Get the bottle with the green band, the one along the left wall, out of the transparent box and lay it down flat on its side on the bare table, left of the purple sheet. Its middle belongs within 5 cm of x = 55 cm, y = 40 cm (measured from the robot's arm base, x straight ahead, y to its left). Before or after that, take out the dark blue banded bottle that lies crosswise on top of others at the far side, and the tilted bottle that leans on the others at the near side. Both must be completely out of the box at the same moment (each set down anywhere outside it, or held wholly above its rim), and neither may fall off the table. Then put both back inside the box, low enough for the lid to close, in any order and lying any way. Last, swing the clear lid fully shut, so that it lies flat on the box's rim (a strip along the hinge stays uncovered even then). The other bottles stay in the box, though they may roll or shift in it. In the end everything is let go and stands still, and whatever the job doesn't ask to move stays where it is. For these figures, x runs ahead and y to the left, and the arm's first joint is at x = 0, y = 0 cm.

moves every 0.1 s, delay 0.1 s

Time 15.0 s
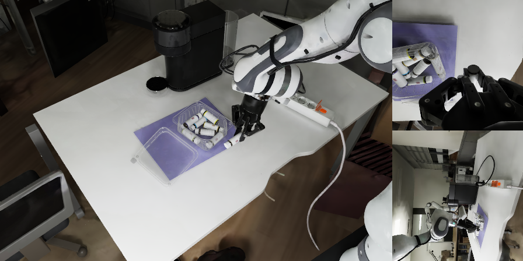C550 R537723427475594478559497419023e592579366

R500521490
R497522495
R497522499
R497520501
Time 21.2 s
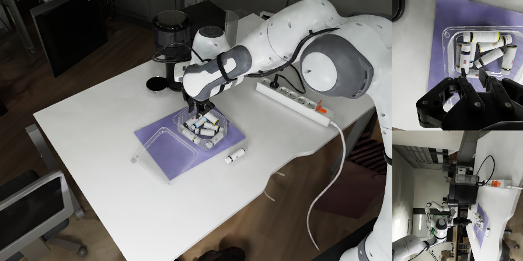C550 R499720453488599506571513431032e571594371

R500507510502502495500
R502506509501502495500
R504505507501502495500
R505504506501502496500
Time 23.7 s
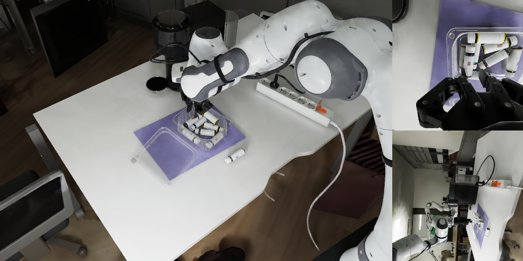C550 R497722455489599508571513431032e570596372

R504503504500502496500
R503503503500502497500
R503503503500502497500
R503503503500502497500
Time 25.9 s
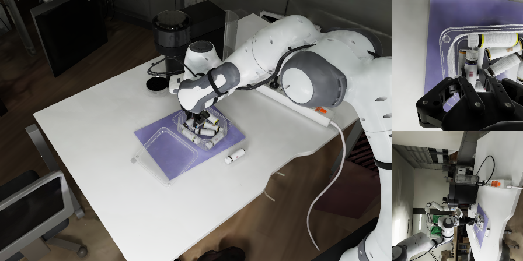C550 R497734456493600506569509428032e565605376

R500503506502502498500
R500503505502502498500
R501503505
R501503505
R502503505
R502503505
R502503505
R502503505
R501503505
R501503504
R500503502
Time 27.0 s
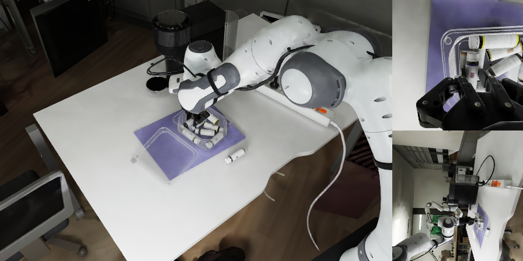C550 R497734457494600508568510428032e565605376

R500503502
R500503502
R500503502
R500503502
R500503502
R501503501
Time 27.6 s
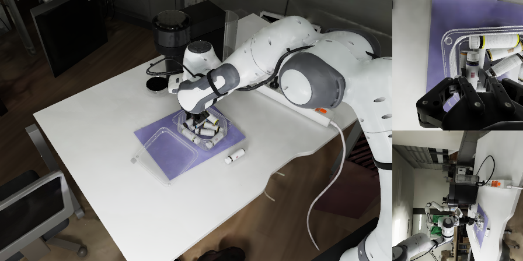C550 R497734457494600508568510427032e565606375

R501503501
R501503500
R501502500
R501502500500500500467
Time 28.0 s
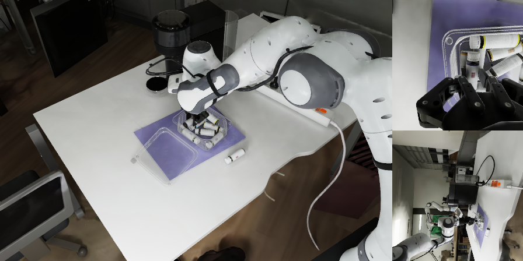C550 R496734457495599509568510427032e565606375

R501502500500500500467
R502503500500500500471
R502503499500500500477
R502503499500500500478
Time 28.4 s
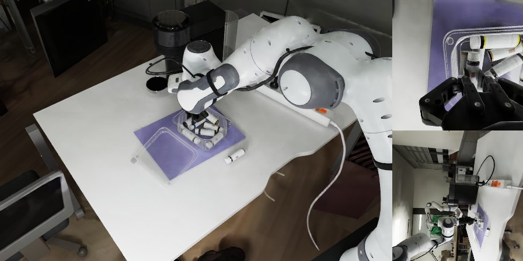C550 R496734457495599509568510427022e565606375

R502503499500500500478
R502503499
R502503499
R502503499
R502503499
R502499499
R503494498
R504480497
R506466495
R508452493
R509440490
R510448487
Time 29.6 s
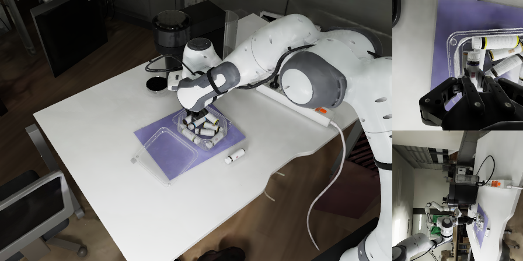C550 R496730459494599510568512428022e565604375

R511460486
R511474486
R510484487
R508487489
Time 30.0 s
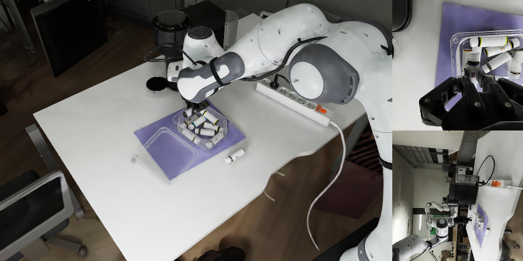C550 R497722458494599511568512428022e567598372

R507486490
R505485492
R504486492
R503487493
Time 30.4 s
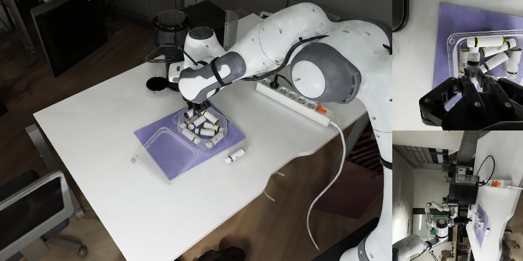C550 R498722457495599510568511427022e568598372

R503488493
R503488493
R503488493
R503488493
R502487494
R502487494
R502488494
R502490494
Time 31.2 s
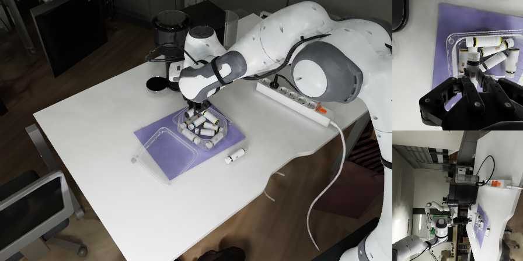C550 R498721457495599510568511427022e568597371

R501492495
R501493495
R501493495
R501493495
R500493495
R500493496
R500493496
R500493496
R499505499498499501490
R498515501
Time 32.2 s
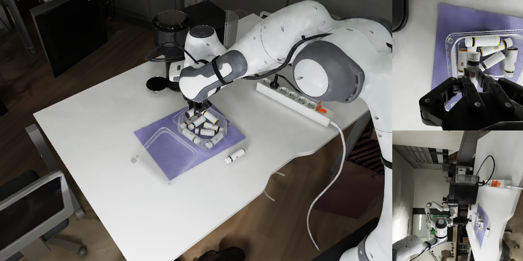C550 R498720456495599510568510427022e568596371

R498516502
R497522505
R494524507
R492524509500498502490
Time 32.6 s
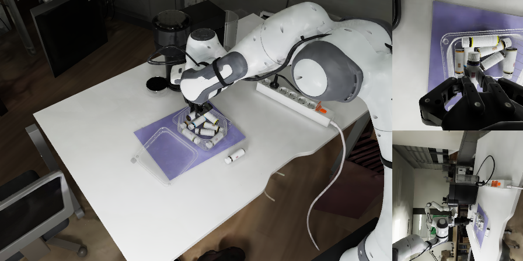C550 R500724455496600507568508427022e568598372

R490519511501498503490
R489517512501498503490
R490514512501498503490
R490513511501497503490
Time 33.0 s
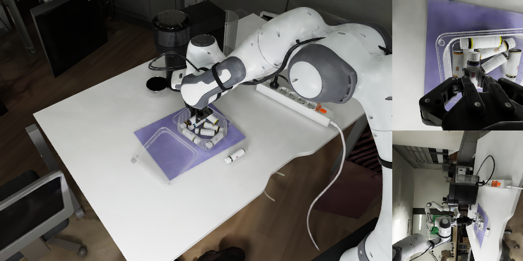C550 R500729455496600506567508426022e567600374

R490513511502497503490
R490513510502497503490
R490514510502497502490
R490512510501497502490
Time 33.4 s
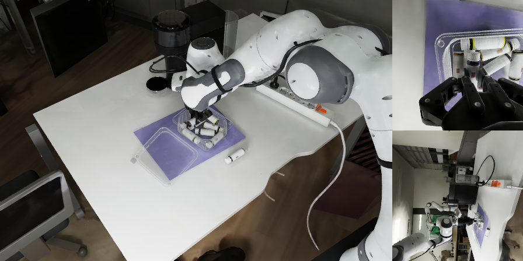C550 R500732455495600506567508426022e567602375

R490509510501497502490
R490506510501498502490
R491505510502498502490
R491504509502498502490
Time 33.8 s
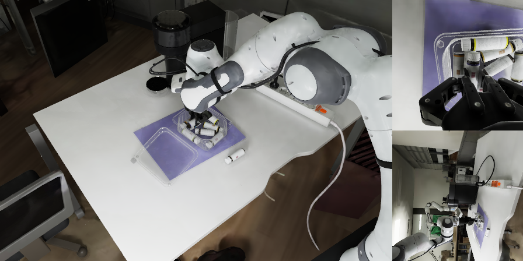C550 R500733455495600506567508427022e567603375

R491504509501498502490
R491504509501498502490
R491504509501498502490
R492505508501498502490
R492505508501498502490
R493505507501498502490
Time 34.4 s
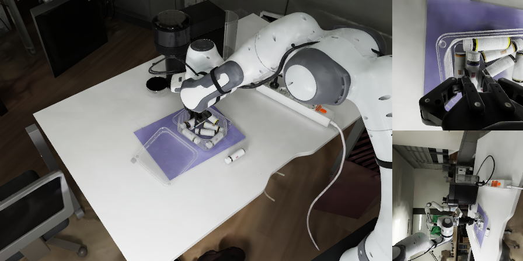C550 R499733456495600507567508427022e567604376

R494504506501498502490
R494504505501498502490
R494504505501498502490
R494504505501498502490
R495504505501498502490
R495504505501498502490
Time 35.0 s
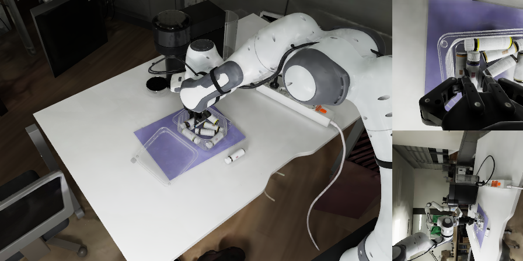C550 R499733456495600507567509427022e566604376

R496504504
R496504504
R496504503
R497504503
R497504503
R497504503
R497504503
R497504503
R497504503
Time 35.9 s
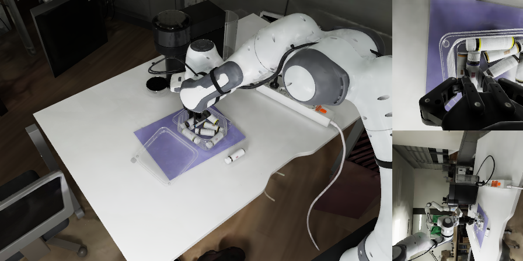C550 R498734457494600508568510427022e566605376

R497504502
R498503501
R499503500
R500502499
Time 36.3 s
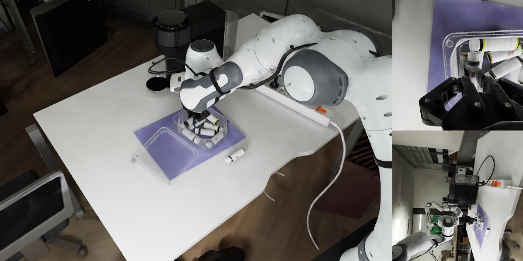C550 R497734458493599508569511428022e566605377

R501502498
R501501498
R501501498
R501501498499500500514
R501501498499500500509
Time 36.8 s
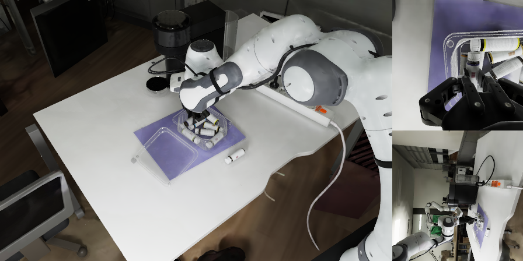C550 R497734458493599508569511428022e566606377

R501501498499500500509
R501501498
hold
hold
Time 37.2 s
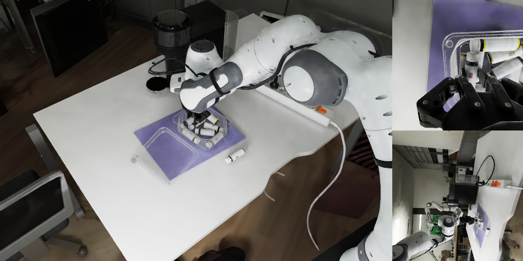C550 R497735458493599508569511428031e567605377

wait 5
R502484497
R503468496
R504461492498507499500
R507457487496514499500
R508466482493527499493
R509477478491537499493
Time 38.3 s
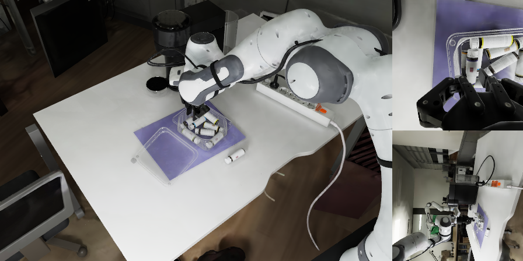C550 R497727458492599506564510424030e567602375

R510488476490543498490
R510495476490546497495
R510497476489547497492
R510496477489547497500
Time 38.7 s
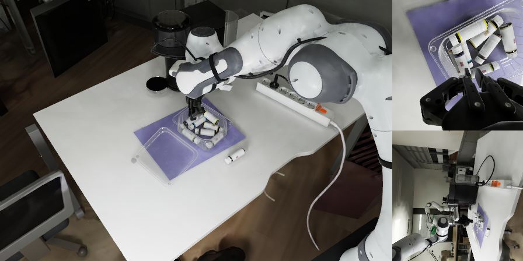C550 R497725453492600498529500404018e567600373

R510495478489548497492
R510494478489548496500
R510494478489548496492
R510493477489548496495
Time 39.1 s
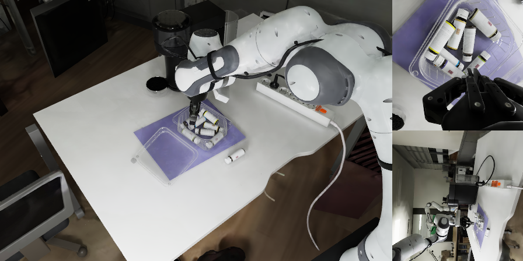C550 R497727448489599489483488402008e566600373

R510493477490548496492
R511492477489548496495
R511491481493535496500
R511490487496521497500
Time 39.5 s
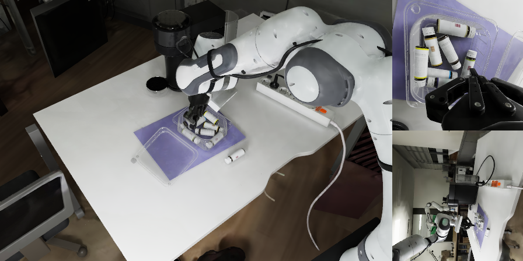C550 R497728443484597484443477421000e566599371

R510489491499512497500
R509490493500507497500
R508490494501506497500
R508491495501505497500
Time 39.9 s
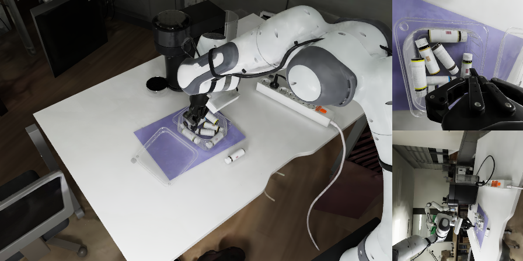C550 R498728441483597482435476428000e566598371

R508491495501504497500
R508491495501504498500
R508491495501504498500
R508491496501504498500
R508491496501504497500
R508491496501504497500
R507491496501504497500
R507491496501504498500
R507492496501504498500
R507491496501504498500
R507492496501504497500
R508492496501504497500
R508492496501504497500
R508492496501503497500
R508492496501503497500
R507492496501503497500
R508492496501503497500
R508492496501503497500
R508492496501503497500
R506500494501504497500
R504507493502504496500
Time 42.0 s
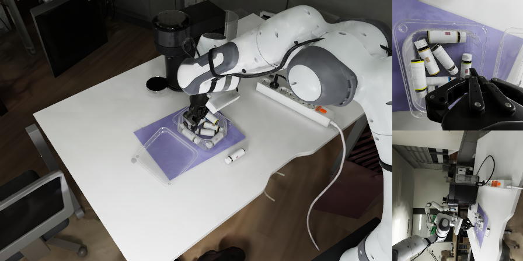C550 R498727441483597482434476429000e566598370

R502512492502504496500
R501511495502504497500
R502512498502503497500
R503514499502503497500
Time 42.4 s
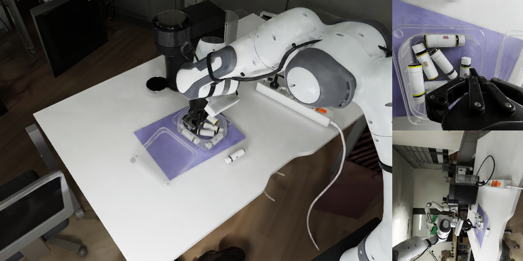C550 R498729439484597483432477430000e565598370

R503515499502503498500
R503515498502502498500
R504513498502502498500
R504511497502502498500
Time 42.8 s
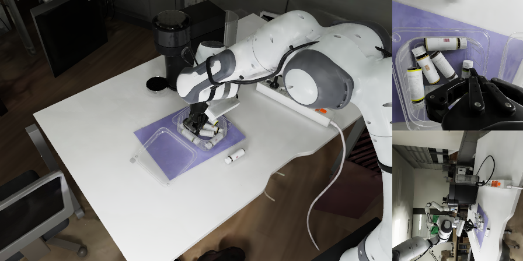C550 R499733438485597483432477430000e564599370

R505510497502502499500
R504507498502502499500
R503505499
R502505499
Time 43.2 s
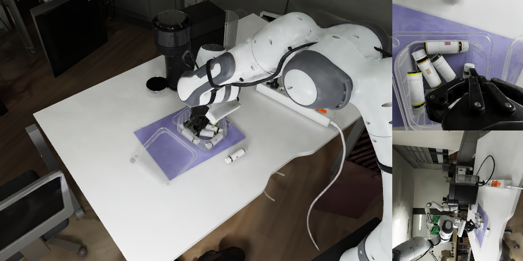C550 R500734437486598483432478431000e564599370

R502504499
R502504499
R502504499
R502504499
R502504499
R502504498
R502504498
R502504498
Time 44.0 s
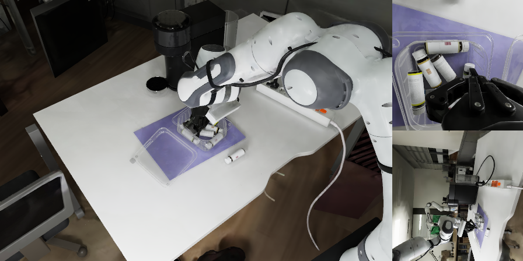C550 R500735438485598484431478431000e564599370

R502504498
R502504498
R506503495
R509502492
R513502491
R518502489
R521502488
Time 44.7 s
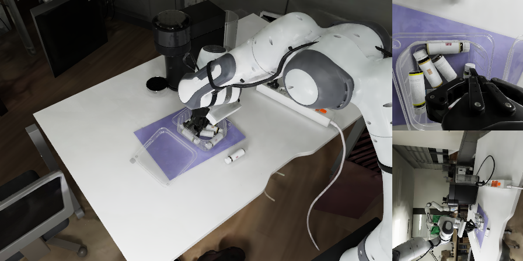C550 R500735438485598486431479431000e564598370

R525502488
R526502489
R527502491
R524501493
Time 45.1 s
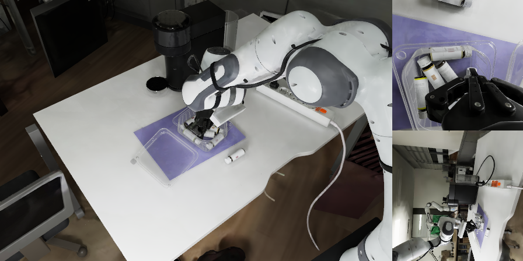C550 R504735436485598486430480432000e565596369

R523501494
R518500495
R513500494
R508494495497498501500
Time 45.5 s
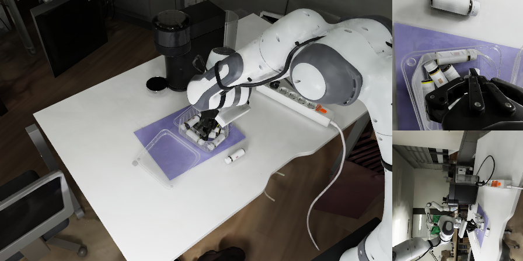C550 R508735436486598486429480432000e567595369

R505487497496498503500
R503481501493498506514
R501475506491498508514
R499475509490498509523
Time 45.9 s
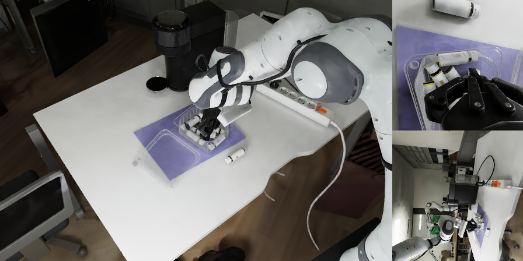C550 R509735436484597483429477433007e568595370

R497477511491498509515
R496483508493498507512
R495488504495498505505
R494492501496497504500
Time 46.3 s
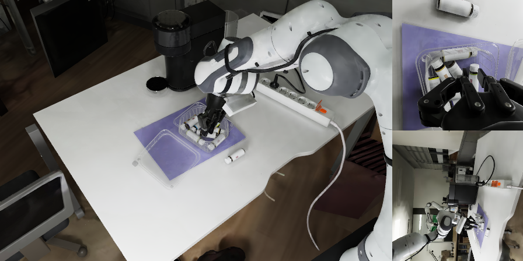C550 R510730439478595477431468435026e572594372

R494494500497497503500
R494495500497497503500
R496495502498498502500
R496495502498498502500
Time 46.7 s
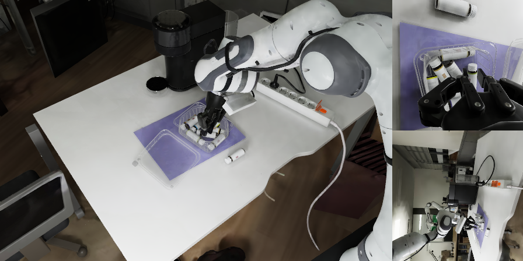C550 R509730438477594476432467435026e573594373

R497495503498498502500
R497495503498498502500
R497495503498498502500
R497495503498498502500
R497495503498498502500
R497496503498499502500
R498498502
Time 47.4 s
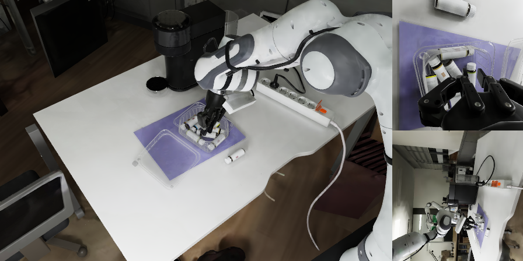C550 R509728439477594475432466435026e573594373

R499501501
R499502500
R498503500
R498502500
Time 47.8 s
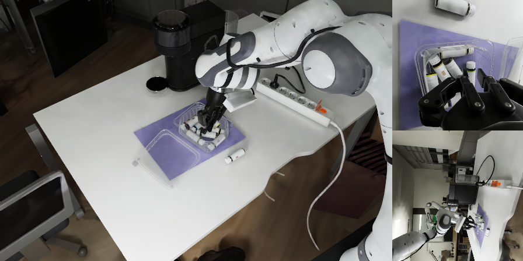C550 R509728439476593474433465435026e573595373

R499502500
hold
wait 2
R497508497500499501500
R495514494
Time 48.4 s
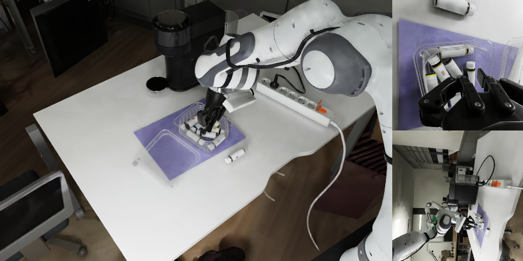C550 R508728439476593474433464435026e573595373

R495517494500498501500
R495518495
R496517498
R496513501
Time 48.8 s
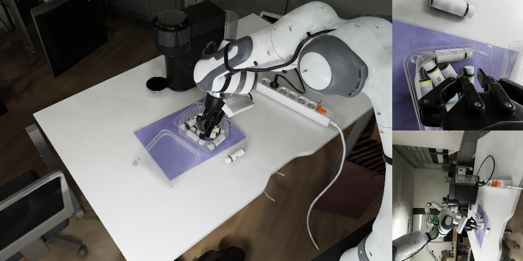C550 R507732436476593471435462434026e572597374

R497511502
R497510502
R497509502
R497510502
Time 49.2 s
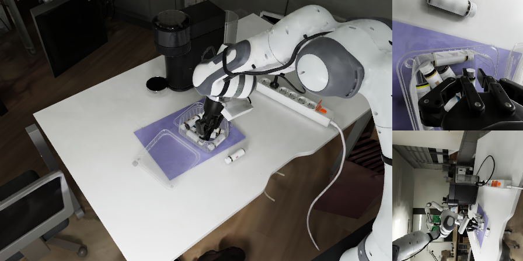C550 R507735435476593471435462434026e572598375

R497511501
R498509502
R498506503
R498504503
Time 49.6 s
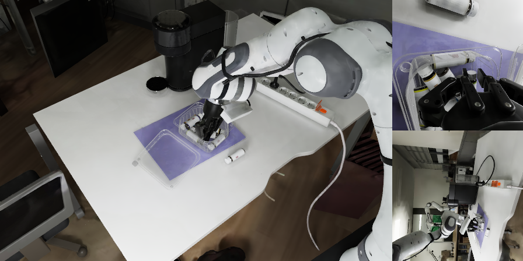C550 R506737434475593471435462434026e571599376

R498502504
R498502503
R498502503
R498502503
R498502503
R498502503
R499502502
